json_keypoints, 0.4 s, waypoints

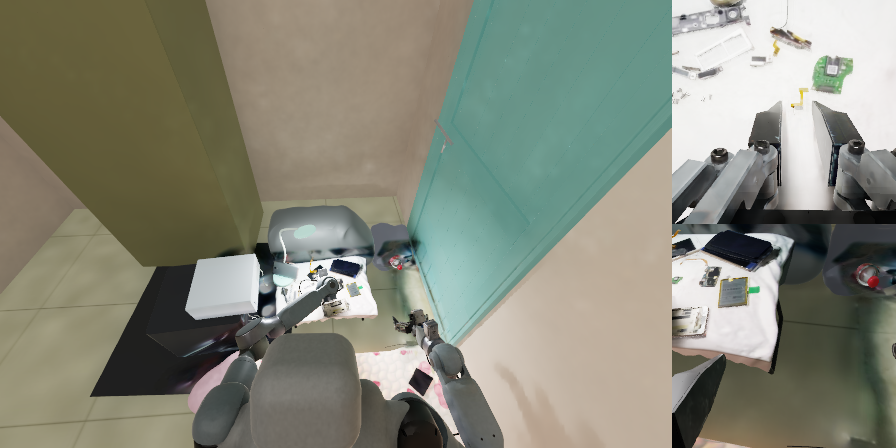R 418 -340 211, 79 20 -58, 25 -97 1, 101. L 631 11 17, 41 10 -90, 24 -97 1, 19. Camera -64 -38 1297, 68 -2 -73, -2 -100 0
{"right": {"points": [323.7, -364.7, 280.7, 402.7, -281.5, 210.4, 433.5, -399.0, 211.1]}, "left": {"points": [581.3, -1.3, 125.5, 635.7, -8.1, 17.0, 626.3, 29.3, 16.8]}}

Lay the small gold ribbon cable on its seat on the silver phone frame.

{"left": {"points": [580.7, -2.2, 117.8, 635.3, -8.5, 9.4, 626.0, 28.4, 9.3]}}
